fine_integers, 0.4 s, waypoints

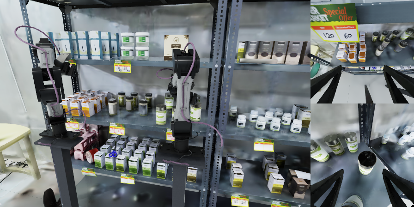R 385 -316 145, 79 -39 -47, -44 -90 1, 86. L 192 356 308, 84 1 -54, 0 -100 -2, 90. Camera -730 -366 477, 93 22 -31, 23 -97 0
38507,-31583,14474,24447,-5639,14576,8618,19175,35643,30794,-27385,225,-15027,8960

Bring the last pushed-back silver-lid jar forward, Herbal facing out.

40609,-34020,14292,22330,-8710,13368,8696,19176,35640,30796,-27387,223,-15029,8960
